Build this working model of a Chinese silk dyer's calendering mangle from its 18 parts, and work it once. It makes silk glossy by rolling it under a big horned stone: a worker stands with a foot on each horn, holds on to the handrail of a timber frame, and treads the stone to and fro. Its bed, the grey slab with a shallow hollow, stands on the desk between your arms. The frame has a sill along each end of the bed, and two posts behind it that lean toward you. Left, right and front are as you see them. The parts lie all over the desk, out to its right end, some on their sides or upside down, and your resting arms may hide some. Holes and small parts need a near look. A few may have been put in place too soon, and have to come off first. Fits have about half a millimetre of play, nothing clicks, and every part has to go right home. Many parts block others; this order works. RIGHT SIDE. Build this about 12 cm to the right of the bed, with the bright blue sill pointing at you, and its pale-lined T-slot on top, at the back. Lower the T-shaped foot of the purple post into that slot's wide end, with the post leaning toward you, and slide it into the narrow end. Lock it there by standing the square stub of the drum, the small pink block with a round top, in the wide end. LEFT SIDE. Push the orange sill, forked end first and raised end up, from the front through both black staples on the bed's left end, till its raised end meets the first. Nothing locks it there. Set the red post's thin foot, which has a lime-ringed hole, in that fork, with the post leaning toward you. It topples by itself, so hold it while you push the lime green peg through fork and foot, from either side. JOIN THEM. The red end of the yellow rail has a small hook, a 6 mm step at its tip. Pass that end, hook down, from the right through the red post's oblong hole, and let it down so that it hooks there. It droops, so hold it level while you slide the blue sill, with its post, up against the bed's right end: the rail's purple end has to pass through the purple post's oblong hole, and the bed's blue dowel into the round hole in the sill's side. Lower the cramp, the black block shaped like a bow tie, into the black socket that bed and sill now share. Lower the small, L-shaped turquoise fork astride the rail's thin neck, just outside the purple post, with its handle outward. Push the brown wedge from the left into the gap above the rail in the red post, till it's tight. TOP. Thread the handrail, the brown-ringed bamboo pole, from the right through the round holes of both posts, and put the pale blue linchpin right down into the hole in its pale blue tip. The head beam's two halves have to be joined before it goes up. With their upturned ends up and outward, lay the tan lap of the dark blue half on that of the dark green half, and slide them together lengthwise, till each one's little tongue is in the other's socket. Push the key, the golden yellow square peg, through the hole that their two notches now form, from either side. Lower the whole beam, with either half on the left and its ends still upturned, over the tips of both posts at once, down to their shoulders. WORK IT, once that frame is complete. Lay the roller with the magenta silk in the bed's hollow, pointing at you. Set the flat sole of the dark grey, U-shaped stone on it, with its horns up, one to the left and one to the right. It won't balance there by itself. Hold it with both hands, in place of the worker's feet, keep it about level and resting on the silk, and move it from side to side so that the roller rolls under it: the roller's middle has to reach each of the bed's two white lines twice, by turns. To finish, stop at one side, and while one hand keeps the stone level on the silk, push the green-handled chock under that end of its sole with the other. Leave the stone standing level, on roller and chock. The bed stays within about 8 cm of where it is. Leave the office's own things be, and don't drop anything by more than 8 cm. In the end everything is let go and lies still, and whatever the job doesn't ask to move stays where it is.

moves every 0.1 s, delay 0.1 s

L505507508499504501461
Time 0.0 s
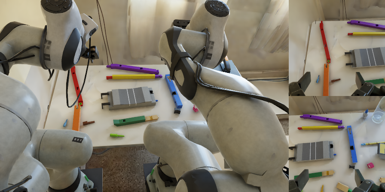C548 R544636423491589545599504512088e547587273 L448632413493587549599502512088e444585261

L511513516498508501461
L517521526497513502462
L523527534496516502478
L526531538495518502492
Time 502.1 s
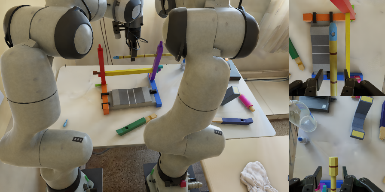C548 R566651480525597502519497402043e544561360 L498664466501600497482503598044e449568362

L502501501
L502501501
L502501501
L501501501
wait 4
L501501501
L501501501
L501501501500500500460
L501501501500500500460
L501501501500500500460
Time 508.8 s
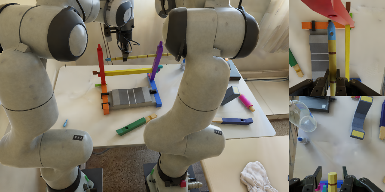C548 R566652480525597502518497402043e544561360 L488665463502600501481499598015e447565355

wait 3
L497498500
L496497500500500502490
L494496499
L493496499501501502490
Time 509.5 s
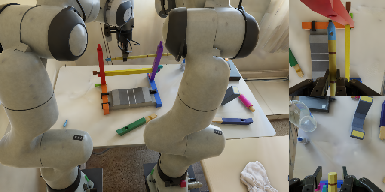C548 R566652480525597502518497402043e544561360 L488665463501600500482500598015e447565355

L491496500
L490497499
L490497499
L490497499
L490497499
L490497499
L491497499
L492497499
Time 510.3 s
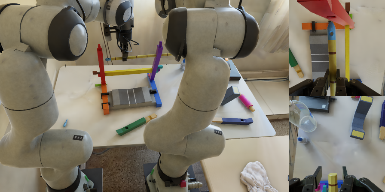C548 R566652480525597502518497402043e544561360 L488665464501600500482500598015e447565355

L493497498
L494497498
L496498497
L498498497
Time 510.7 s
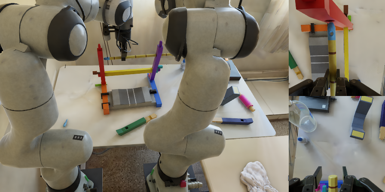C548 R566652480525597502518497402043e544561360 L486665464500600501483499599015e447565355

L499499498
hold
hold
hold
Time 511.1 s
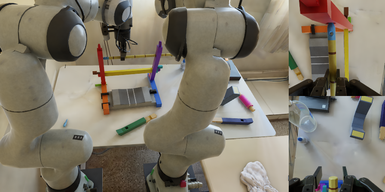C548 R566652480525597502518497402043e544561360 L485664463500600501483499599015e447564354

L502501500
L502501500
L502501500
L502501500
L502501500
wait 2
L498501499
L495501499
L491501498
L489500498
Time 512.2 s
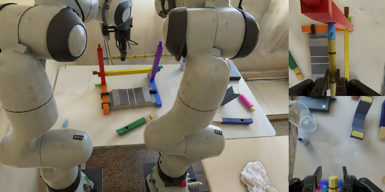C548 R566652480525597502518497402043e544561360 L485664463500600501482499598015e447564354

L487500498
L489499498
L488499498
L487500498
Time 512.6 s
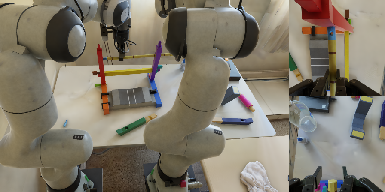C548 R566652480525597502518497402043e544561360 L483664463499600502482498598015e446564353

L486500497
L485500497
L485500497
L488500498
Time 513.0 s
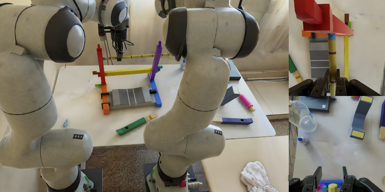C548 R566652480525597502518497402043e544561360 L481664462499600502481498598015e446563352

L489500498
L489500498
L488500497
L487500497
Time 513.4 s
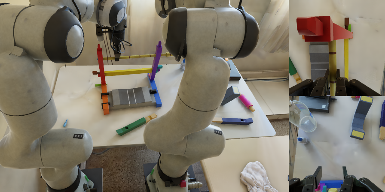C548 R566652480525597502518497402043e544561360 L478664462498600502481498598015e446563351

L487500497
L490500498
L490500498499501497490
L491500498499501497490
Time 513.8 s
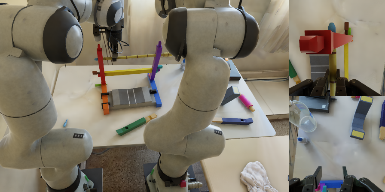C548 R566652480525597502518497402043e544561360 L475664461497600502481498598015e445563350

L490500498499501497490
L489500497499501497490
L490500497499501497490
L493500498499501496490
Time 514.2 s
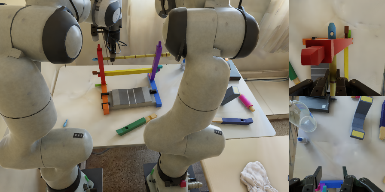C548 R566652480525597502518497402043e544561360 L472664461497600502481498598015e445562349

L496500499499501496490
L499500499499501496490
L500500500500501496490
L500500500500501496490
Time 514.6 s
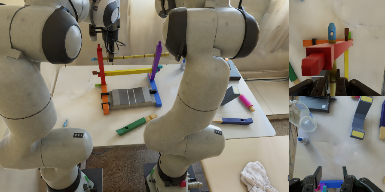C548 R566652480525597502518497402043e544561360 L471664460497600501481498598015e445562348

L500500500500501496490
L500500500499501497490
hold
hold
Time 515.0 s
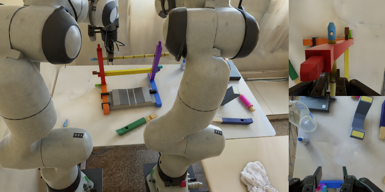C548 R566652480525597502518497402043e544561360 L471664460500600501482499598015e445562348

hold
hold
hold
L501500500500501500521
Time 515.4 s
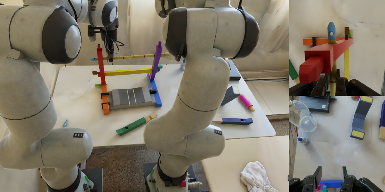C548 R566652480525597502518497402043e544561360 L471664460500600501482499598015e445562348

L501500500500501500521
L501500500500500500521
L501500500500499500513
hold
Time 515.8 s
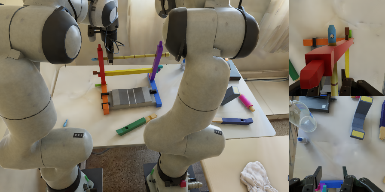C548 R566652480525597502518497402043e544561360 L471664460500600501483499599035e445562348

hold
hold
hold
hold
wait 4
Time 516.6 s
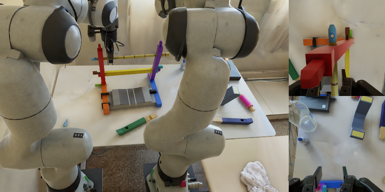C548 R566652480525597502518497402043e544561360 L471665460500600501482499598035e445562348

hold
hold
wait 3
L500493501
L499487500
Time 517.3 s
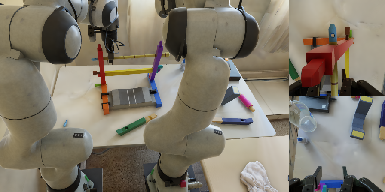C548 R566652480525597502518497402043e544561360 L471664460500600501482499598035e445562348

L499466497500502500500
L498448493499503501500
L496433483497509502519
L495426475495516503519
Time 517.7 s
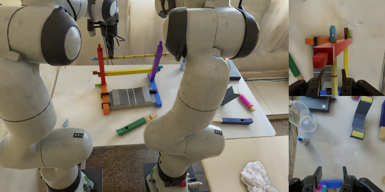C548 R566652480525597502518497402043e544561360 L471655460500600501482499598036e445561345

L494426468493521503518
L493429466492524502506
L487444466491526501500
L480458467490527500500
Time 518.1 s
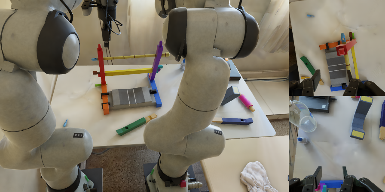C548 R566652480525597502518497402043e544561360 L469632450495600495501505600055e446559337

L472479468490527499500
L465495469489526498500
L472503478492519498500
L470513479492518498500
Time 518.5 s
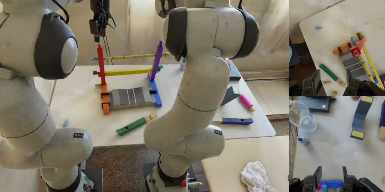C548 R566652480525597502518497402043e544561360 L462623440493599488526514595055e446559333

L468520476492518497500
L468521476492517497500
L463523473492518497500
L461524471492519497500
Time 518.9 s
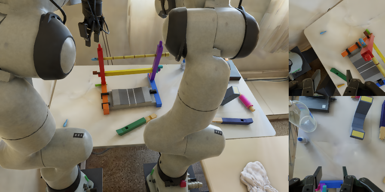C548 R566652480525597502518497402043e544561360 L455627435493598481542520588055e445558331

L463523472493518497500
L462526472493518497500
L462528472493519497500
L464528474494518498500
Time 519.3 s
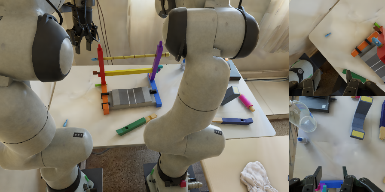C548 R566652480525597502518497402043e544561360 L446633428494596474558524578055e445558329

L463531476494519498500
L462534477495520498500
L464534479495519498500
L465538480495519498500
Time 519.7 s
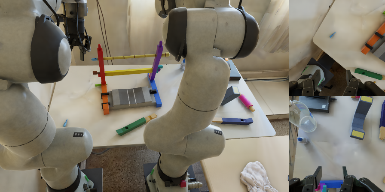C548 R566652480525597502518497402043e544561360 L438641422495595468572526565055e444558327

L467541480495519498500
L468543481496520498500
L470545482496519498500
L473547484496519498500
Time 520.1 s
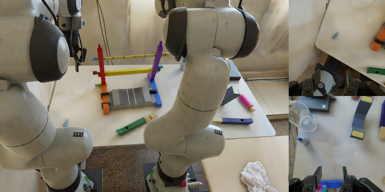C548 R566652480525597502518497402043e544561360 L432653417494593464582525551055e443558326

L474548485495518498500
L478538489496515499500
L480540492496515499500
L480544494496515498500
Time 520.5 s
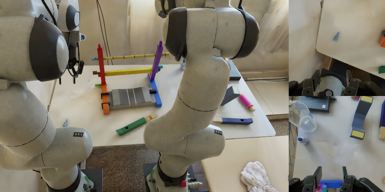C548 R566652480525597502518497402043e544561360 L428664412492592462590523538055e443558327

L480550494495516498500
L482543495495514498500
L482545495495514498500
L482546495495515498500
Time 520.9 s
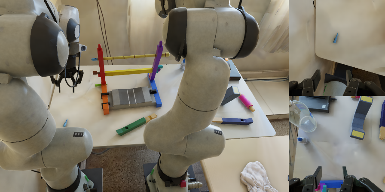C548 R566652480525597502518497402043e544561360 L425676410491591460594521526055e442558331

L481550495495516497500
L483543495495514498500
L482544494495514497500
L482546494495515497500
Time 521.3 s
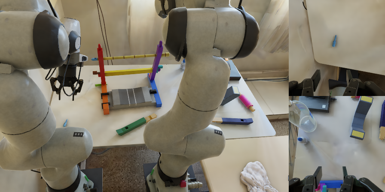C548 R566652480525597502518497402043e544561360 L423687408489590458597519515055e440559337

L482549494495516496500
L483543494495514497500
L485540494495513497500
L486535495496512497500
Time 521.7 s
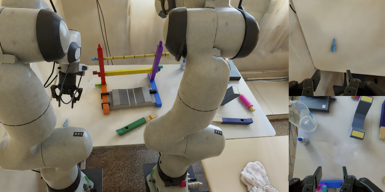C548 R566652480525597502518497402043e544561360 L421699406488589456599515504055e439561344

L486532496496511497500
L487528496497510498500
L487525497497509498500
L488521497498508498500
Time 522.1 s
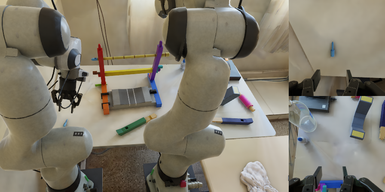C548 R566652480525597502518497402043e544561360 L420706405487588454599513497055e437562349

L489519497498508499500
L489518497498508499500
L490518497498507499500
L490518497498507498500
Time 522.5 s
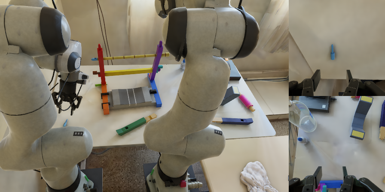C548 R566652480525597502518497402043e544561360 L419710405487588454599512493055e436564352

L490516497498507499500
L490513497498506499500
L491511498499505499500
L491509499499505499500
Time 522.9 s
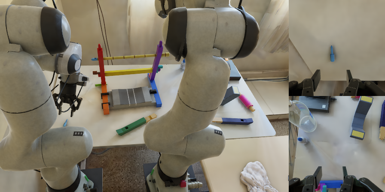C548 R566652480525597502518497402043e544561360 L418712404487587453599511491055e436564354

L491508499499505500500
L491508499499505500500
L494508499499504500500
L497506499
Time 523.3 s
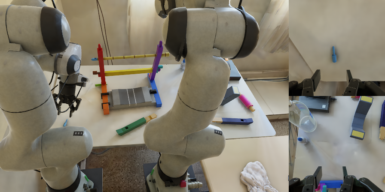C548 R566652480525597502518497402043e544561360 L417713404485587453599511489055e436565355

L499504499
hold
L501498501
L501497501
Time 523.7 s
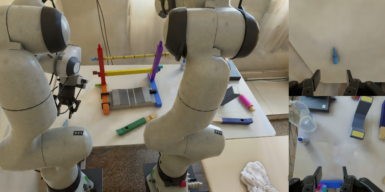C548 R566652480525597502518497402043e544561360 L416715403485587453599510487055e435565356

L501497501
L500497501
L499497501
L499497501
L499497501
L500497501
L500498500
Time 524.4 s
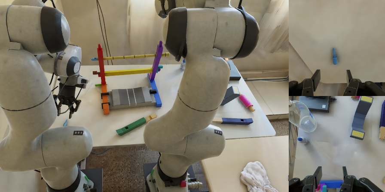C548 R566652480525597502518497402043e544561360 L416714404485587453599510486055e435565356

L500498499
L500498499
L500498499
L500498499
L500498499
L500498499
L500499498
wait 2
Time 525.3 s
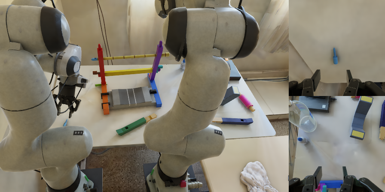C548 R566652480525597502518497402043e544561360 L416714404484587453599510487055e435565356

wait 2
L499510494
L498517490
L497523487
L497523490
L497524491
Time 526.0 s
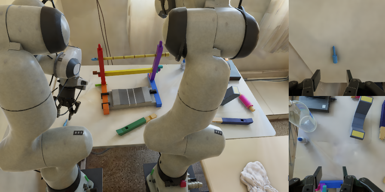C548 R566652480525597502518497402043e544561360 L416716401484587453598511486055e435565356

L496524494
L496524495
L496523496
L497522497
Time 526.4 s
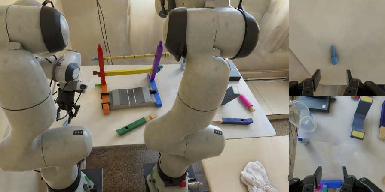C548 R566652480525597502518497402043e544561360 L415719399484587453598511486055e434566357

L497521497
L497521498
L497520498
L497518499
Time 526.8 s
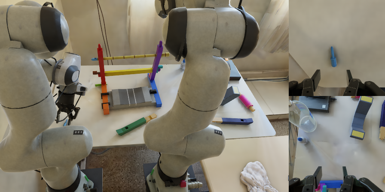C548 R566652480525597502518497402043e544561360 L415722398484587453598511486055e434566358

L498516499
L498514500
L498513501
L498512501
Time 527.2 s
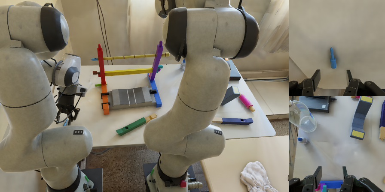C548 R566652480525597502518497402043e544561360 L415723397484587453598511486055e433567359

L498512501
L498511500
L499508500
L499505501
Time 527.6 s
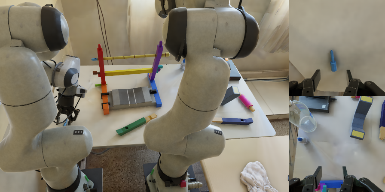C548 R566652480525597502518497402043e544561360 L414725397484587453599511487055e433568360

L500501502
L499498503
L499497504
L499497503
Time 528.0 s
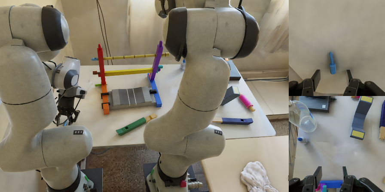C548 R566652480525597502518497402043e544561360 L414727397485587453599510487055e432569362

L500497501
L500498499
L500498498
L500498498
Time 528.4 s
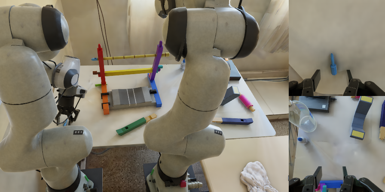C548 R566652480525597502518497402043e544561360 L414726398485587454599510487055e432569362

L500498498
L500498499
hold
hold
L501499500500500499460
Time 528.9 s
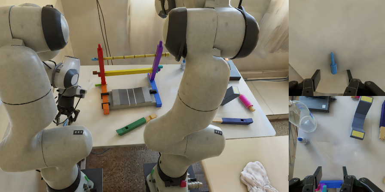C548 R566652480525597502518497402043e544561360 L414726397485587453599510487055e432569362

L501499500500500499460
L501499500500500499460
L501499500500500499462
L501499500500500499476
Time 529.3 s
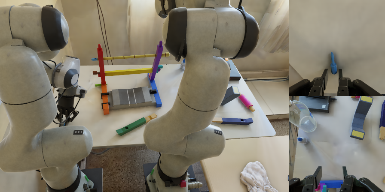C548 R566652480525597502518497402043e544561360 L414726397485587453599511487018e432569362

L501499500500500499488
L501499500500500499490
L501499500500500499490
L501499500500500499490
hold
